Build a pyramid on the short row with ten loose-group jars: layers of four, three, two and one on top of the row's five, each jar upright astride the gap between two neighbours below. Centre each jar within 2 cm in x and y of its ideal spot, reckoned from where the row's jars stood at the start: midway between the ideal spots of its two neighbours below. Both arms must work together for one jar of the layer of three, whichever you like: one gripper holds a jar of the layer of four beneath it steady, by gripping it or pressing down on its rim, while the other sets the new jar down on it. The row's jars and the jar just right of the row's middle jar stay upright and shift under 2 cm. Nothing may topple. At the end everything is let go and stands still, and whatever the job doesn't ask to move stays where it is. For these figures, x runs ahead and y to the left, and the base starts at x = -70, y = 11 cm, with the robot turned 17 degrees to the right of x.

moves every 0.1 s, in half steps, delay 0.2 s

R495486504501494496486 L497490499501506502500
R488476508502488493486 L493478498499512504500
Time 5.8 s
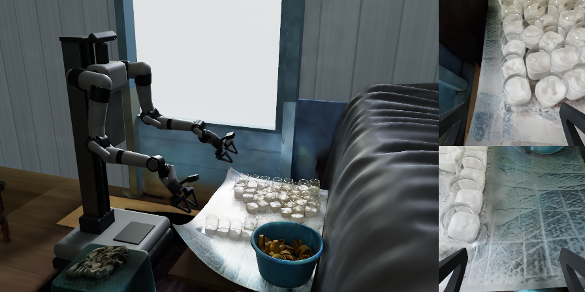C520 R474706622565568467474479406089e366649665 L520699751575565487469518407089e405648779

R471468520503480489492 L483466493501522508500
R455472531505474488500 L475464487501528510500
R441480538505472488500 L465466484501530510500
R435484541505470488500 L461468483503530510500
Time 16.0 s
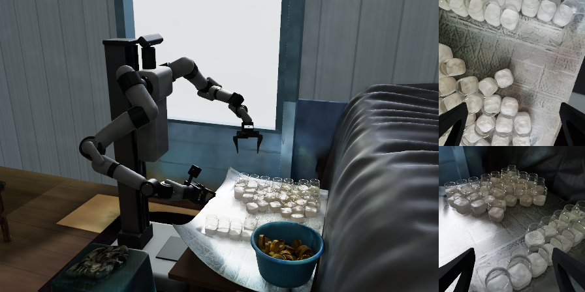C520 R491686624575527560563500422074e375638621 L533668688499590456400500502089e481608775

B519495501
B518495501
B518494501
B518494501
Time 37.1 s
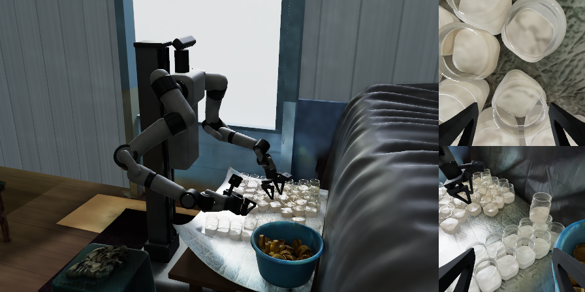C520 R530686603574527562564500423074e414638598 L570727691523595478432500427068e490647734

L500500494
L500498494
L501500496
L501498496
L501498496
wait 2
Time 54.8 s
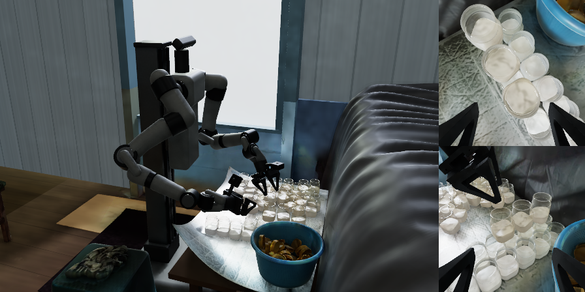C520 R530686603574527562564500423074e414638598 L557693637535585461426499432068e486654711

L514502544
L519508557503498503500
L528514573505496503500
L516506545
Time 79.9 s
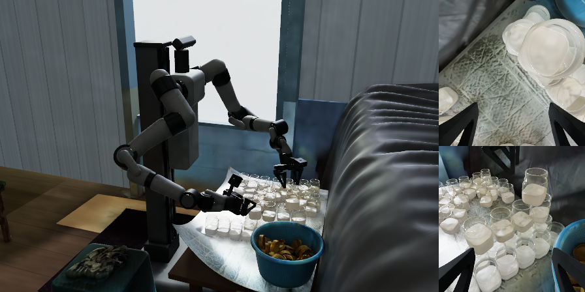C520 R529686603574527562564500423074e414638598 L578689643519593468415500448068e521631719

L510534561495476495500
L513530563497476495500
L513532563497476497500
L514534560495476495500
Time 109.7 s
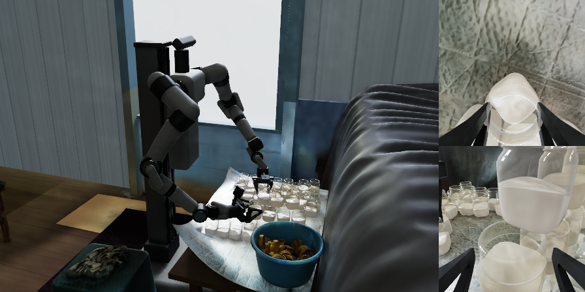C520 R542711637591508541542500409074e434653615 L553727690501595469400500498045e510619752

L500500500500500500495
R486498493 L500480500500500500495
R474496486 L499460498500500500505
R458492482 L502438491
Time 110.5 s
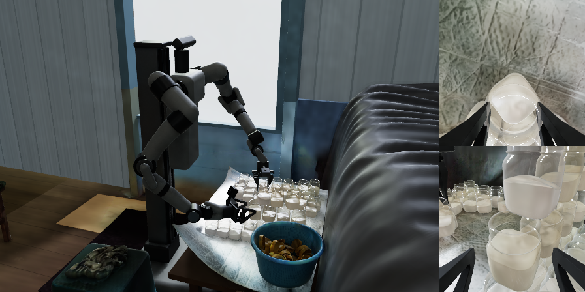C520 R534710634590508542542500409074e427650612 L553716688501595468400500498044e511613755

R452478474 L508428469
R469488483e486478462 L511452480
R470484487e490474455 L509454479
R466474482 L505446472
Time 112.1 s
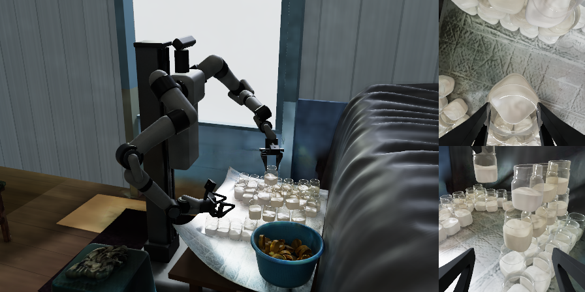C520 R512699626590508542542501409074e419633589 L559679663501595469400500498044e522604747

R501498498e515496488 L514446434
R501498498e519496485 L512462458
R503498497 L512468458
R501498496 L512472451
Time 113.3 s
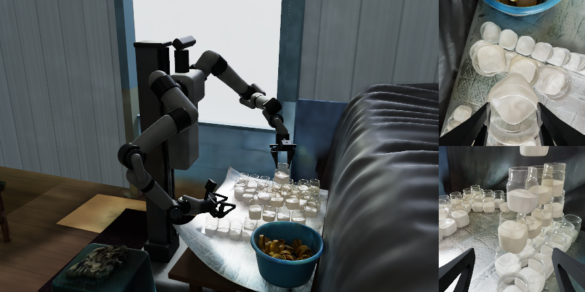C520 R513698624591508542542500409074e422632586 L566664633500595468400500498044e534605722

L510504466e511484462
L506494467
Re509498495 L504500482
Re509498495 L503510495
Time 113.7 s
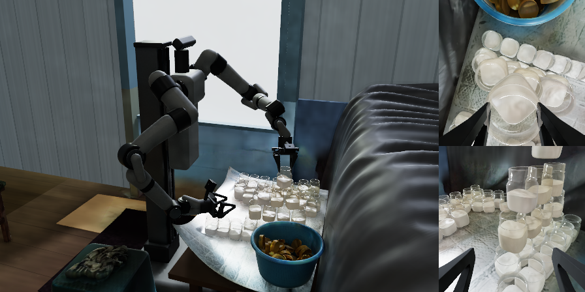C520 R513698624591508541542500409074e422632586 L567666627500595469400499497045e536604715

L502510499
L500510500
L499512498
L500516500
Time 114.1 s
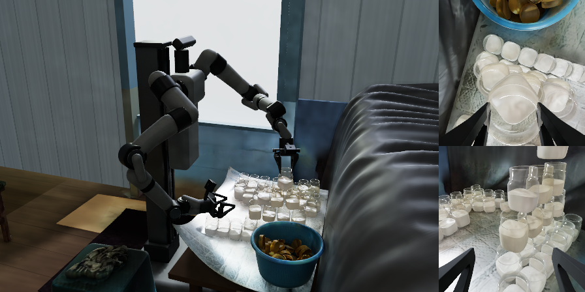C520 R512699624591508542542501409074e422632585 L568667626500595469400500498045e536604714

L500514500
L500512500
L499506498e501492498
Le503490497
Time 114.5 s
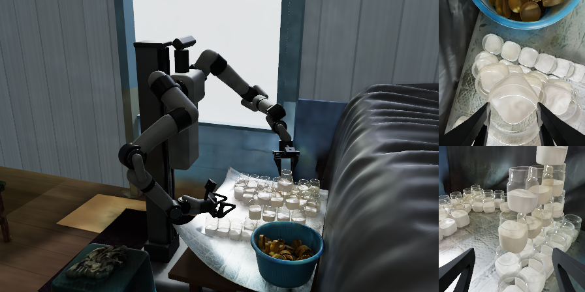C520 R513698624591508542542500409074e422632585 L568669626500595469400500498045e536605714

L499506504
L502502506
L499504504
L499504504
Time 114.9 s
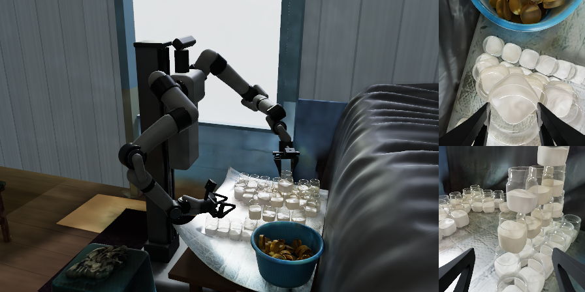C520 R513698624591508541542500409074e422632585 L568670625501595468400500498045e536604713

L499504504
hold
hold
L501500502501498502525
L501498502500498500525
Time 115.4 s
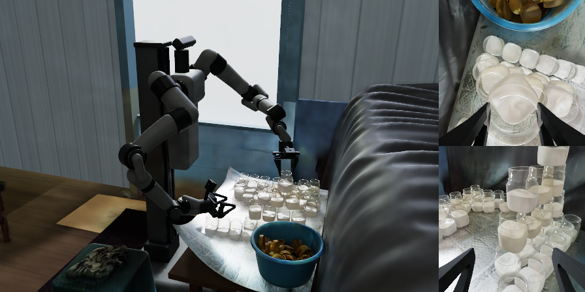C520 R513698624591508541542500409074e422632585 L568670625501595468400501498045e536604713

L499476498500500500516
L498456499
L497464526498490499500
L497482552493480498500
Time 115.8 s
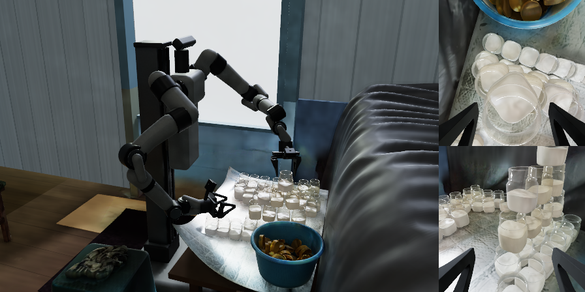C520 R513698624591508541542500409074e422632585 L568669626501595470400500497068e536605714

L493520574496472501500
L484544579499472504500e465554563
L478542564497476503500e463548555
L484534558494476502500
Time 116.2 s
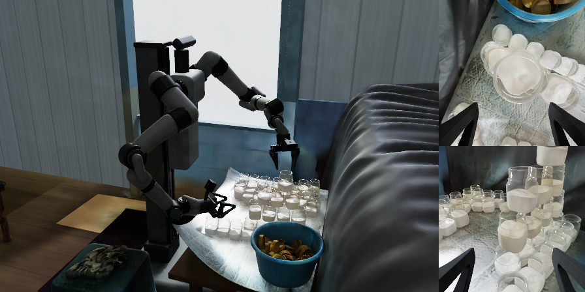C520 R513698624591508541541500409074e422632585 L568667636507594467401502483068e533610723

L489534561494474500500
L480542563496476501500
L475544561497478503500
L479542561496476501500e444536546
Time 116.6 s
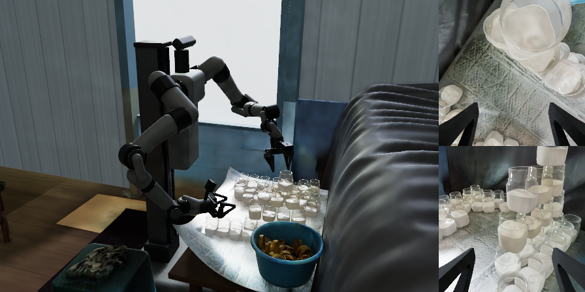C520 R513698624591508541541500409074e422632585 L565674648514593465406501466068e524620733

L482540558498476499500e445530544
L482540558496476499500
L482538557494476500500
L482540557496476499500
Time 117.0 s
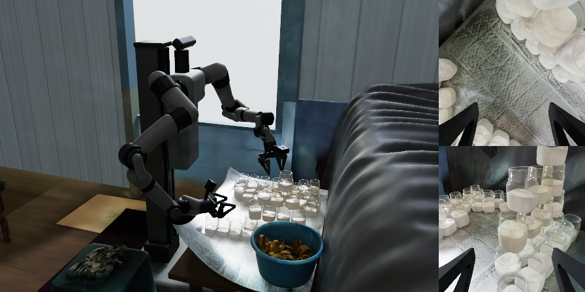C520 R513698624591508541541500409074e422632585 L562682660520592466413501450068e513628742

L480542555498476499500e426536524
L480542555495476497500e418538520
L478542551495478497500
L477546554498478499500
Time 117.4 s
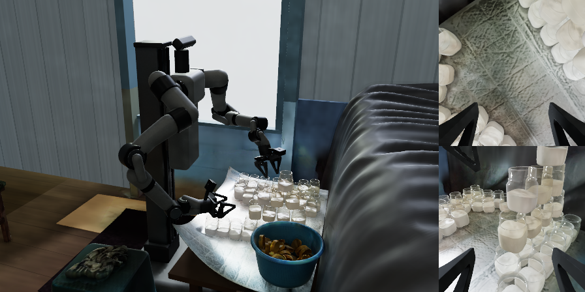C520 R513698624591508541541500409074e422632585 L560690671528590467423500436068e500634748

L483540554497476497500
L483538552497476497500e414532494
L478542549497476497500e407536483
L473546547494476500500
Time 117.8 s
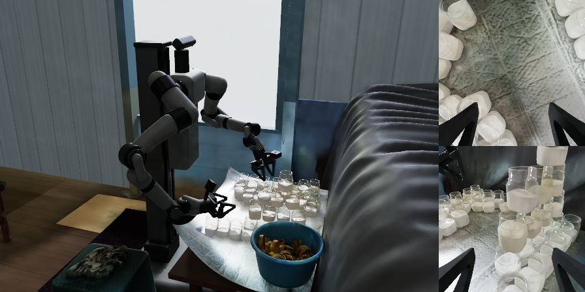C520 R513698624591508541542500409074e422632585 L558699683536589471436501423068e486638751

L476542544494478500500
L486540547497478497500e427520476
L489538542497478497500e431522467
L482536534496480499500
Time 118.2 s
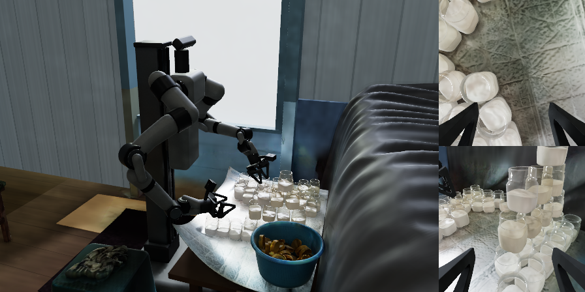C520 R513698624591508541542500409074e422632585 L554707694542587476449501414068e471643749

L488528526497486497500
L497514521499490496500
L499514519499492498500e472512474
L500512516499492498500e471514470
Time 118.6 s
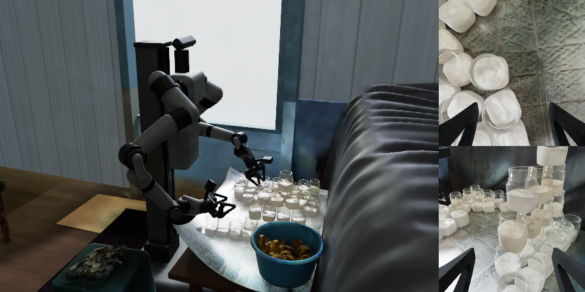C520 R513698624591508541542500409074e422632585 L552714700546586480460500409068e461645745

L495514512498492501500
L494514510498494501500
L501510512499494498500
L501510512499494498500e482508480
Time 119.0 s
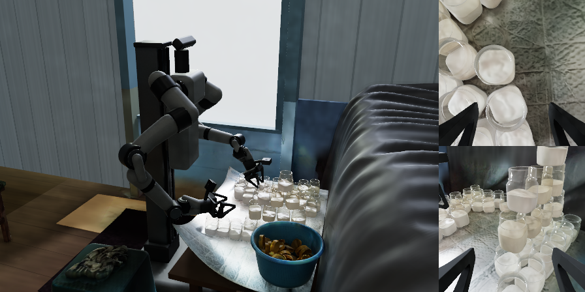C520 R513698624591508541542500409074e422632585 L551716702548586482464500407068e457647741

L500510515499494498500e479508477
L499508511
L499502504
L503498503
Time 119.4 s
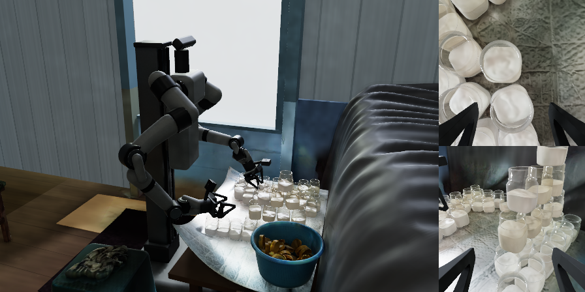C520 R513698624591508541542500409074e422632585 L551719704549586483467500406068e455648738

L503496503
L503496503
L503496503
L502498501
hold
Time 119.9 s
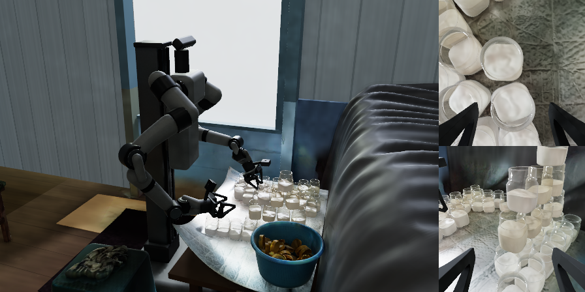C520 R513698624591508541542500409074e422632585 L551719705549586483468500405068e455648738

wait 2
L498508501500508500495
L496518501500518500495
L495526503502516499500
L499524504502506499500
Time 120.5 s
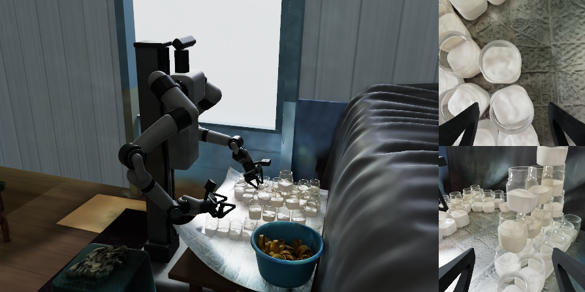C520 R513698624591508541542500409074e422632585 L551720704549585481465499406065e455648738

L499520496
L503512497
L506510498
L505510497
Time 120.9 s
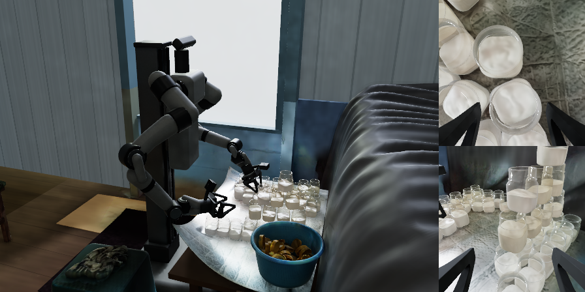C520 R513698624591508541542500409074e422632585 L549724706548585480461500408063e456647741

L504514499
L503512497
L505504497
L505500497
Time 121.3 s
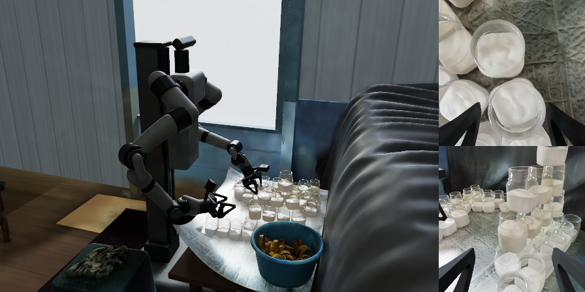C520 R513698624591508541542500409074e422632585 L550727706548585480461500408063e456647741

L505498497
L505498497
L503500497
L505498495
L501500498
hold
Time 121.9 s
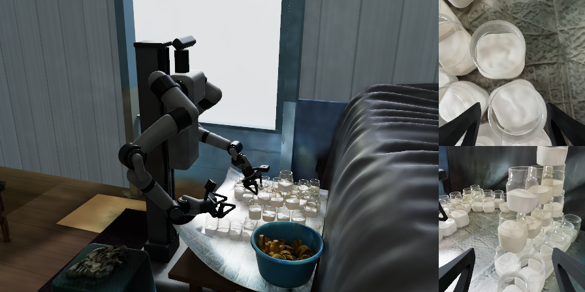C520 R513698624591508541542500409074e422632585 L550727706548585480461500408063e457647740

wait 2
L500500500501500502495
L500500500501500502495
L500500500500500500490
L498502501500500500490
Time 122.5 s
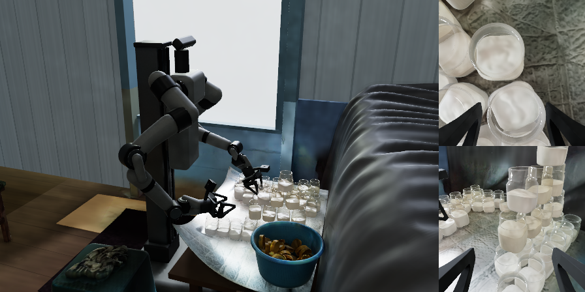C520 R513698624591508541542500409074e422632585 L551727705548585479460500408060e457647740

L496502499500500500490
L498502501500500500490
L501500502500500500490
L501500502502500499490
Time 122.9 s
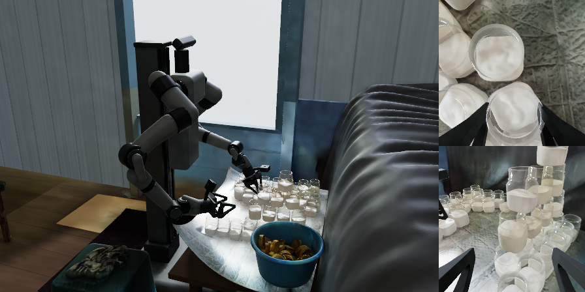C520 R513698624591508541542500409074e422632585 L551727705548585479460500408046e457647740

L500500500500500500495
L500500500500500500495
L500478500500504500495
L499458498500506500505
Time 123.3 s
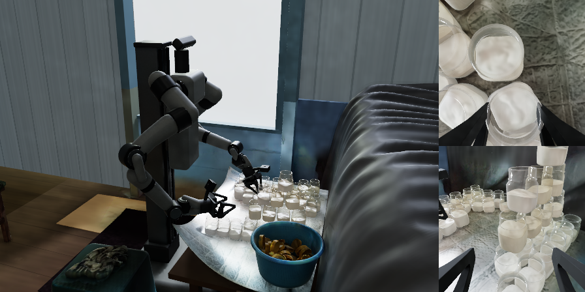C520 R513698624591508541542500409074e422632585 L551727705548585479460500408045e457647741

L500428484500514500500
L497414472500520500500
L496404453498526501500
L493402444498528501500
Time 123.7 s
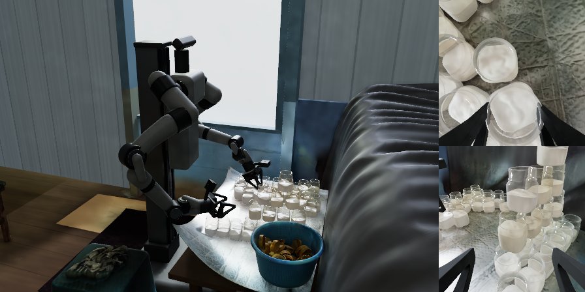C520 R513698624591508541542500409074e423632585 L551717703547585477454501411045e458645744

L495402433498530501500e598434588
L504398429499530498500e677374622
L511398431505532495500
L516398436506532492500
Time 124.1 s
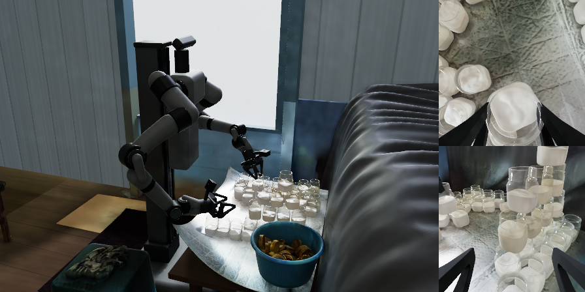C520 R513698624591508542542500409074e423631586 L547700691539586466440496420045e467637754

R503494503 L513400422502528493500
R507486502 L511400414501528496500
R502496501 L521402406498528494500
R498508501 L519410400498528494500
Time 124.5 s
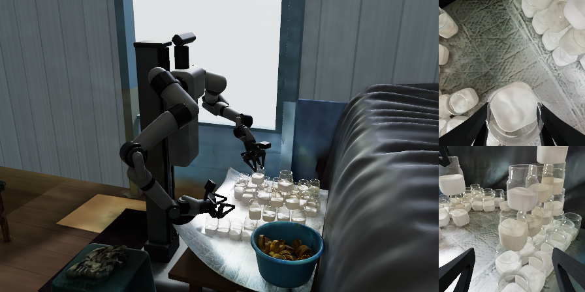C520 R513698624591508541541501409074e423630588 L546684676531587461424498436045e490623760

R496510501 L517432409497522495500
R498506501 L516450421497518497500e548526438
L513460430499518498500e544520441
L505468447498512499500
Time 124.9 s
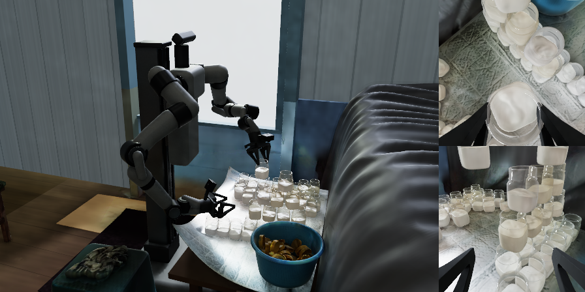C520 R513698624591508541542501409074e423630589 L548670658525586456413500450045e502625749

L509474446498512499500
L508484438500516500500
L512478427498518499500
L513476449497512497500
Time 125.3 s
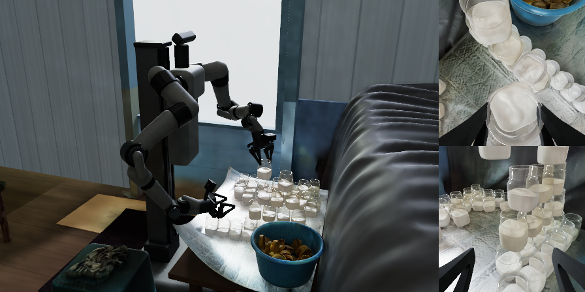C520 R512699624591508542542501409074e423630589 L549666647520586453409499459045e509627740

L514488457499510496500
L509498456499512498500
L511496456498510499500
L512490468497506497500
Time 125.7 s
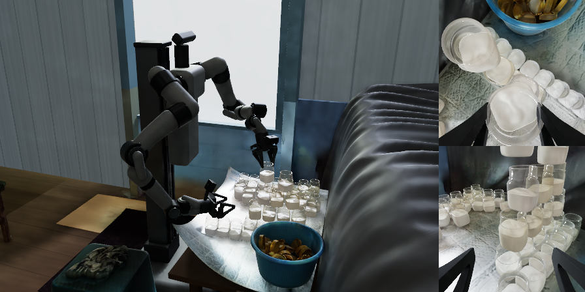C520 R512699624591508542542501409074e423630589 L551665637516586452406500467045e516625733

L509500481
L505508488
L507504494
L504500493
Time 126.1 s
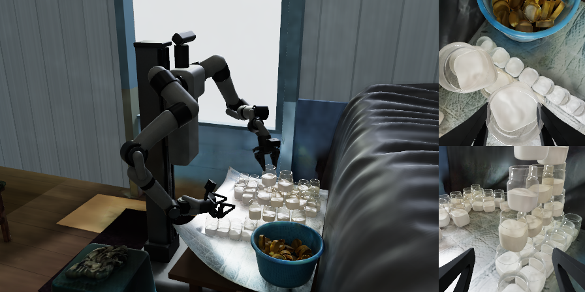C520 R512699624591508542542501409074e423630589 L553667632515586451404500470045e520623730

L504502493
L504508493
L503502495
L503500495
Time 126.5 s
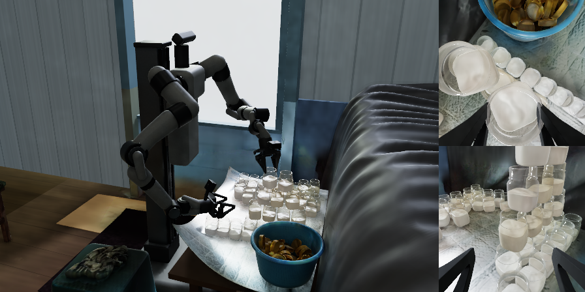C520 R512699624591508542542501409074e423630589 L553669632515586451404500470045e520623729

L501506498
L501504498
L501504502
L501504502
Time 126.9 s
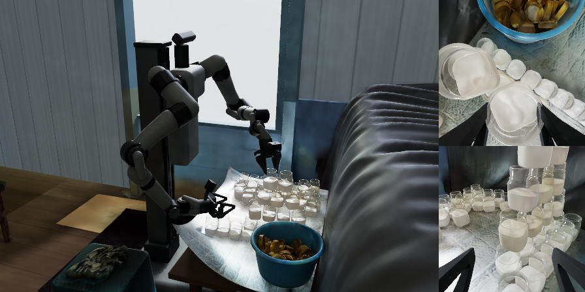C520 R512699624591508542542501409074e423630589 L554669631516585450404500471045e520622729

L501504502
hold
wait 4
L500500500500500500521
L501498502500500500521
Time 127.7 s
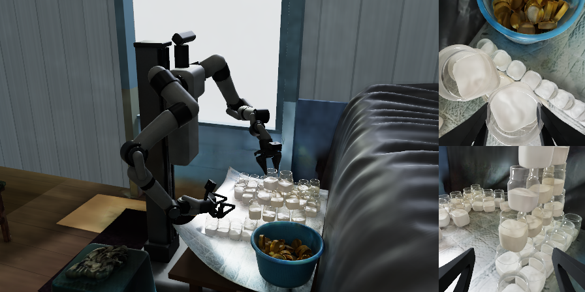C520 R512699624591508542542501409074e423630589 L554669631516585450404500471045e520622729

L498474499500502500513
L497450497
L498462525500504500500
L508480554499506498500
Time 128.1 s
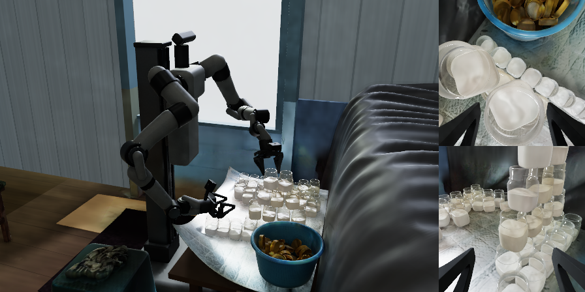C520 R512699624591508542542501409074e423630589 L553669632514586451404500472064e520622730

L507514573502508501500
L509530572504508501500
L511530563504508499500
L508532560502508499500
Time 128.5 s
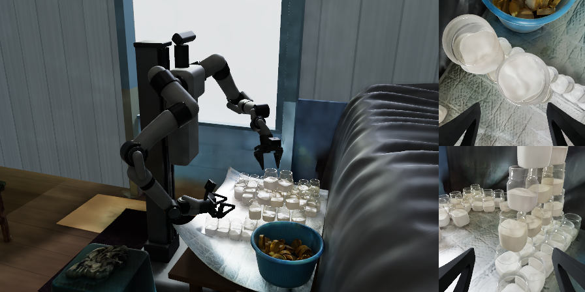C520 R512699624591508541541501409074e423630589 L554668642512586451403499476064e520615739

L510532561502508499500
L511536563504508501500
L511540563504506501500
L512538561504506499500
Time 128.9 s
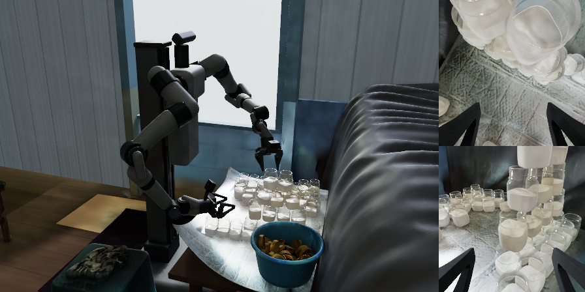C520 R512699624591508541541501409074e423630589 L556676653508587451402499482064e518608748

L508540560504508499500
L505544559504508501500
L503546557503508503500
L505546557502508501500
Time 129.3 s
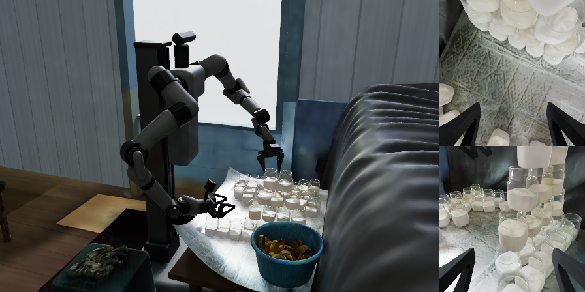C520 R512699624591508541541501409074e423630589 L559684665507588453401501487064e516603753

L505546557502506501500
L504546555502506501500
L504546553502508501500
L508544554502508501500
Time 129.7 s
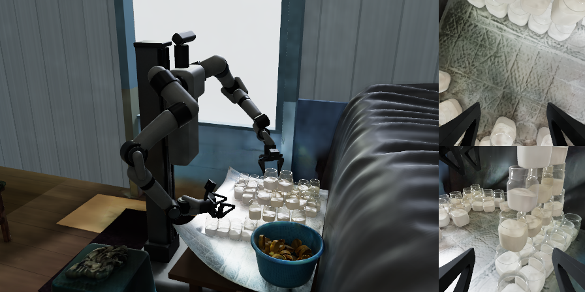C520 R512699624591508541541501409074e423630589 L560694677504589455400501493064e513602756

L510544553502506501500
L508546552502506501500
L504546547502508499500
L505542540502506499500
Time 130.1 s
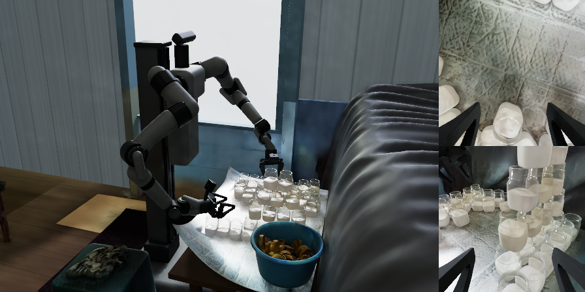C520 R512699624591508541541501409074e423630589 L562704689501590457400500498064e512603757

L505534528500506500500
L505526517
L502516508
L501514504499502502500
